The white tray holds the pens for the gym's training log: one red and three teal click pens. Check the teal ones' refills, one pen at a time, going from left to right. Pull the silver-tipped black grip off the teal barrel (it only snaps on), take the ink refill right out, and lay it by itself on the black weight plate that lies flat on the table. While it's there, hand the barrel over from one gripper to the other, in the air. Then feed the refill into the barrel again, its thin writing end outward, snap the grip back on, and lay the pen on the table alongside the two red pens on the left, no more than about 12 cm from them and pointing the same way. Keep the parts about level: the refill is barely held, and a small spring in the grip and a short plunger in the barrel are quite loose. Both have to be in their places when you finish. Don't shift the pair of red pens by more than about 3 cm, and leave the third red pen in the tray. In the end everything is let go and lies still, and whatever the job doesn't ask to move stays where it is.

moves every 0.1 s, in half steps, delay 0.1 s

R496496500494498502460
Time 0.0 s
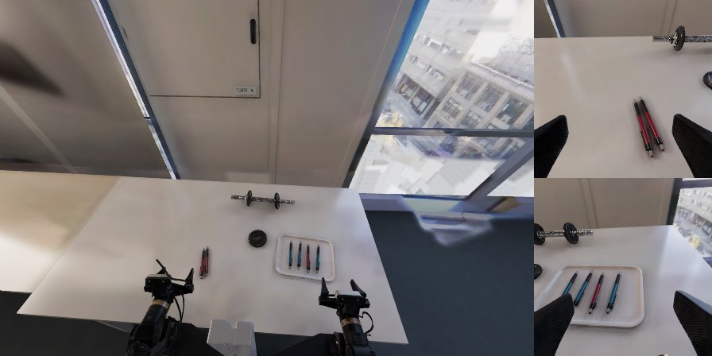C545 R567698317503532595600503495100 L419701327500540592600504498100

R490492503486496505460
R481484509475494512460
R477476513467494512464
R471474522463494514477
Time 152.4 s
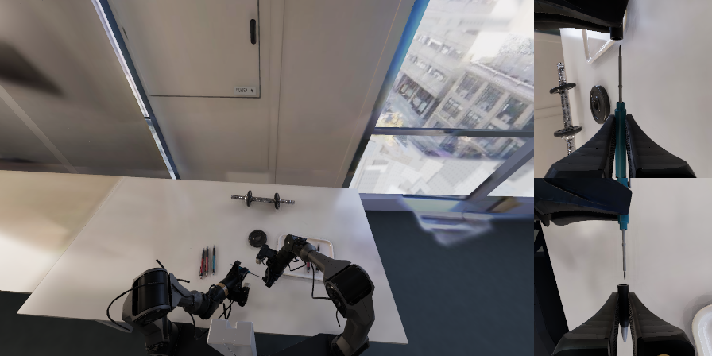C545 R502720324457587478534539586009 L480721334549554569478584450009

R502504498
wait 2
L500498498
L502498498
L508498496
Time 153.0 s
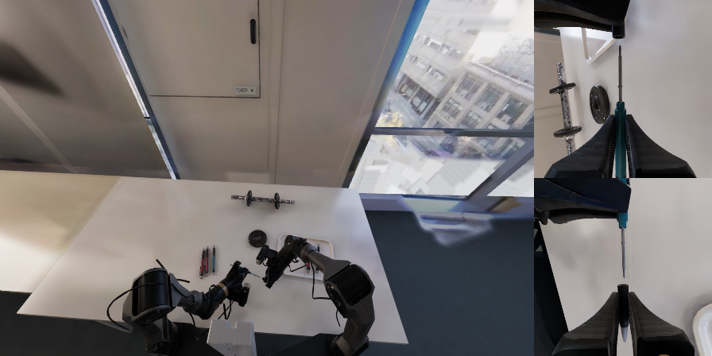C545 R502721324457587478534539586009 L480721333548554569478583449009

L512496495
L514496495
L514498495
L514500495
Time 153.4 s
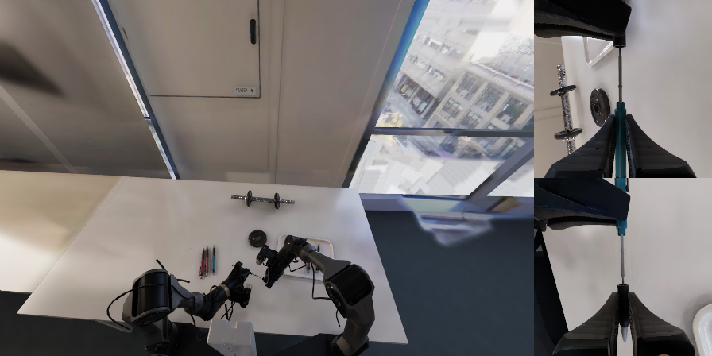C545 R502721324457587478534539586009 L483721332549554569478584450009

L514500495
L508500498
hold
hold
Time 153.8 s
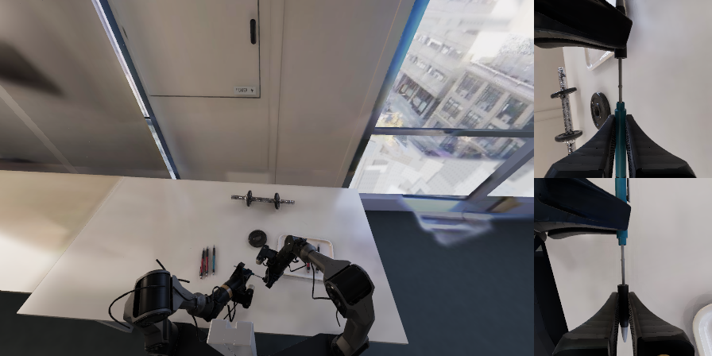C545 R502721324457587478534539586009 L484721332549554569478584450009

hold
L504500498
L506500498
L508500496
L508500496
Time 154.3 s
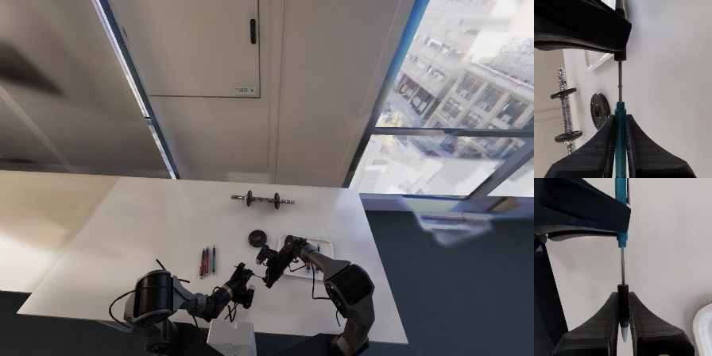C545 R502721324457587478534539586009 L485721332549554569478584450009

L512500495
L518500493
L521500491
L523500491
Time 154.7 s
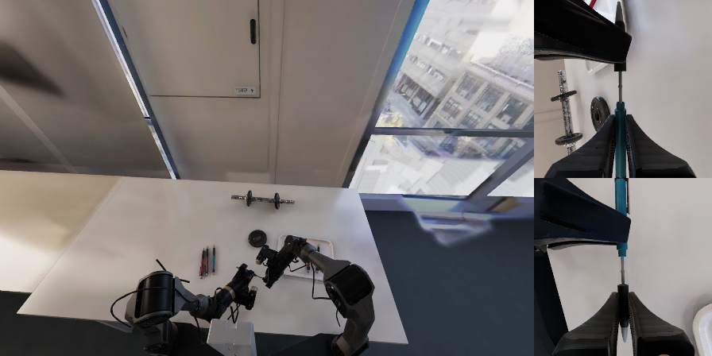C545 R502721324457587478534539586009 L487721331549554569478584450009

L523500491
L522500493
L520500493
L520502493
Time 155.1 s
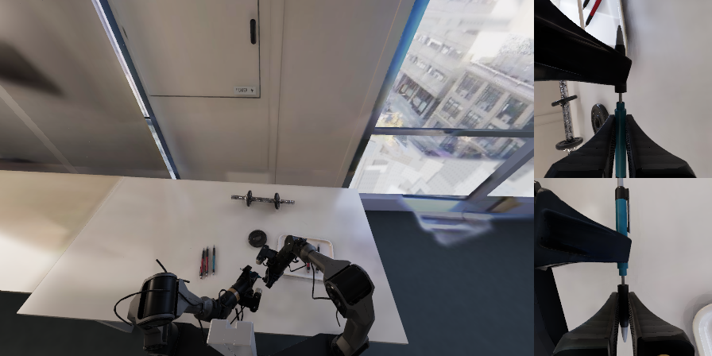C545 R502721324457587478534539586009 L492721329549554569478584450009

R496498502500502502492 L521500491
R492496504500502504492 L521498491500504498492
R488496507502502506492 L523498489500506498492
R485492509502504508492 L527496486500508496492
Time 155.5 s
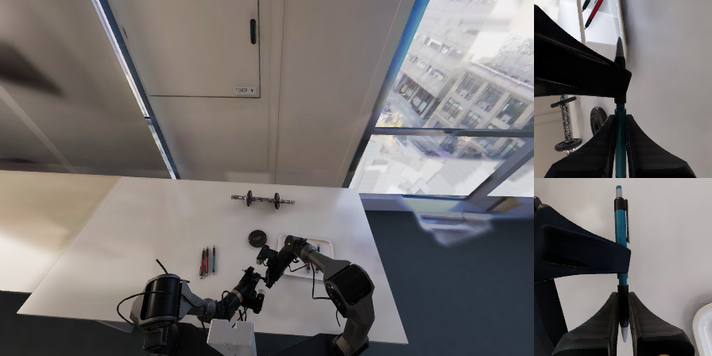C545 R502721324457587478534539585009 L493722328548554569478583449009

R487492509502504506492 L527496486500508496492
R485490509502504506492 L525494488500508496492
R485488509504502506492 L523492489500508496492
R485488509504502506492 L523492489500508496492
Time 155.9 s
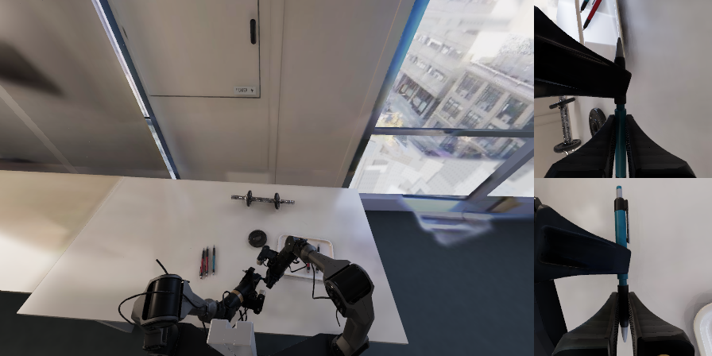C545 R503722324457587477534539585009 L494722328548555569478583449009

R483488509504504506492 L523492489500508496492
R483488511504504506492 L521492491500508496492
R485488511502504506492 L521492491500506496492
R487488509502502506492 L519492491500506496492
R489490509502502506492 L517492491502506496492
R491490509 L512494493
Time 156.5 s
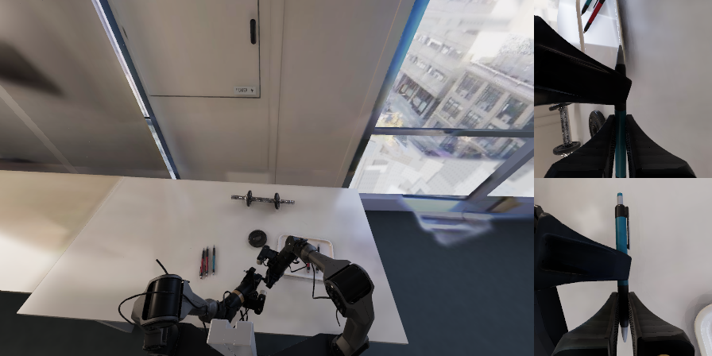C545 R502721324456587477535540585009 L495722328549555568479583449009

R491490509 L512494493
R492492504502500502492 L506496498502504498492
R496494504 L500496500502502500492
R496494502502500500492 L498496500
R500496502500500498492 L494496502502500502492
R502496500 L488496507
R504496500500498496492 L486496507502498502492
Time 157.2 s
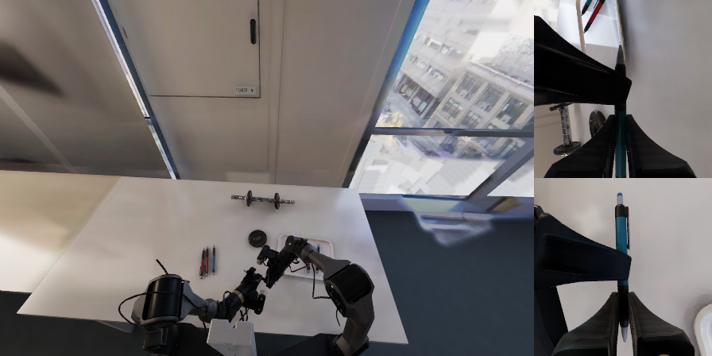C545 R502721324456587477535540585009 L495722328549554568478583449009

R502498502 L486498507
R502498500 L488498505
R504498500 L488498505
R504498500 L488498505
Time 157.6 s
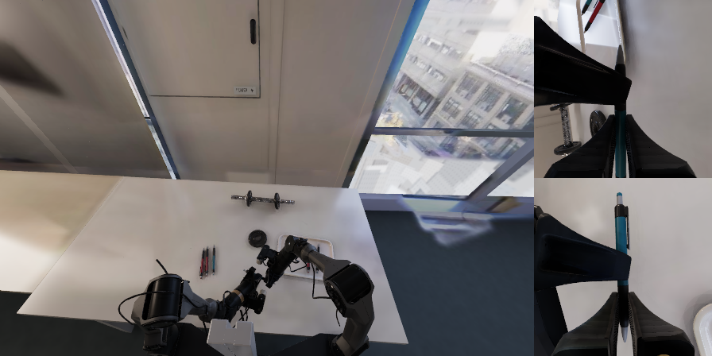C545 R502721324456587478535540585009 L495722328549554568478583449009

L488498505
L488498505
L490500503
R504500500 L492500502
R504502498 L494500502
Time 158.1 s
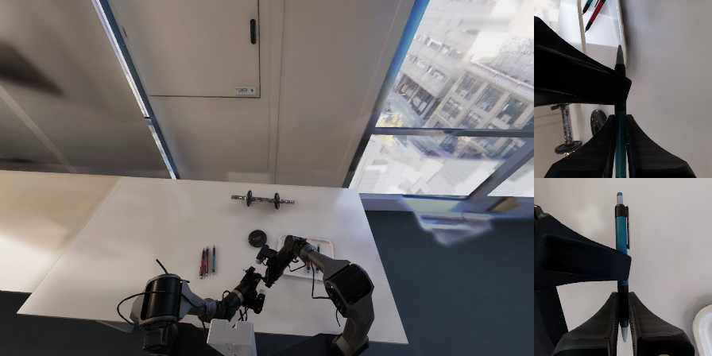C545 R502721324457587478535539585009 L494721328549554569478584449009

R504502498 L494500502
R504502498 L494502502
R504502498 L496502502
R504502498 L496502502
R504502498 L496502502
R504502498 L496502502
R504502498 L496502502
R504502498 L496502502
R504502498
R504502498500500500522
R502500498500500500522
R502500498500500500515
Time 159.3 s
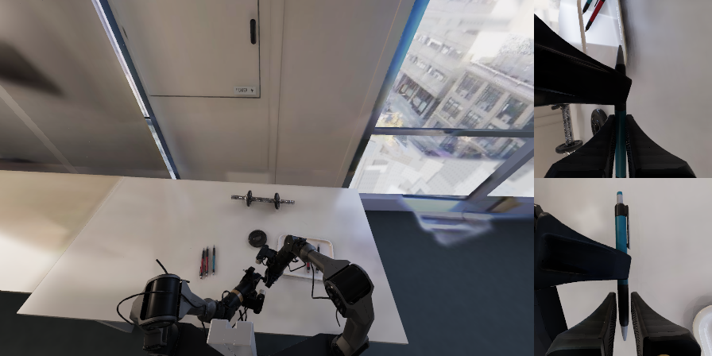C545 R502721324457587478535539585028 L493722328548554569477583450009

hold
L504498500
L504498500
L504498500
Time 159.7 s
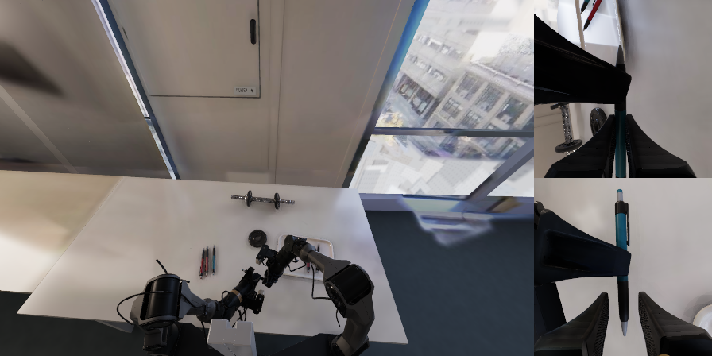C545 R502721324457587477535539585029 L493722328548554569477583450009

R504496502 L502498502
R506488504
R510482505 L475502514494492498492
R512476505 L447506525486482499492
R511472509 L426508533482476499492
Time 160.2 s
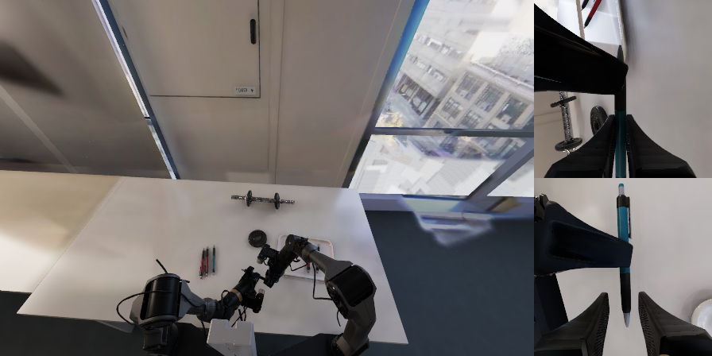C545 R504719324457587477534540585029 L490721330545555570480583448009

R505478510 L441510520484484501492
R507484516502508498500 L441510522482484501492
R511488517502514496500 L436510530480482499492
R513488521502518494500 L426510537478478499492
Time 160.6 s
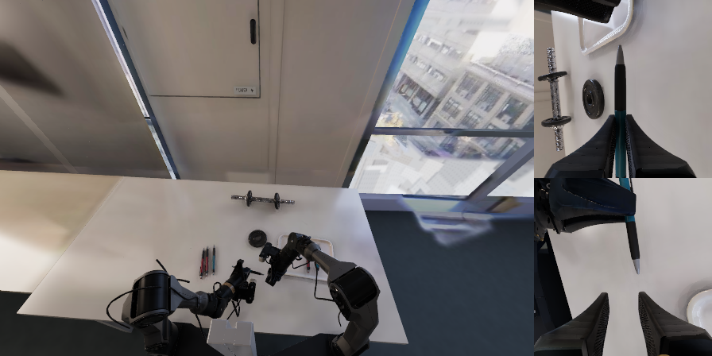C545 R506716325457588478537539584029 L480722336537561570487578439009

R509490517502514496500 L445508523482484499492
R511494519502516494500 L447508521482484499492
R513496523502518494500 L440508526482482499492
R518498527501522492500 L426510533480480499492
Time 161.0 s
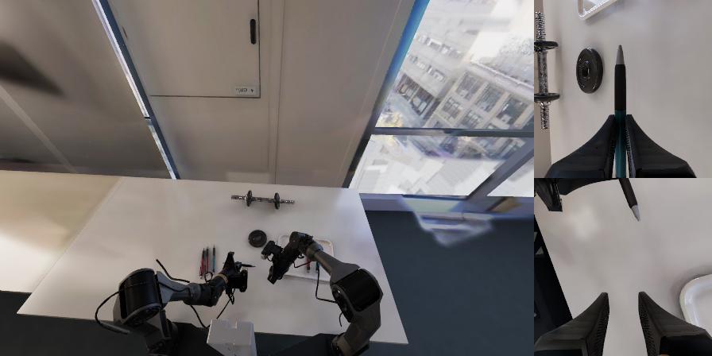C545 R508716326459589480544538581029 L470722342529567569496573431009

R512498525504518494500 L445508519484486499492
R514500527504518494500 L445508517482486497492
R516500529504520494500 L439508520482482497492
R520500531504524494500 L426510527480478495492
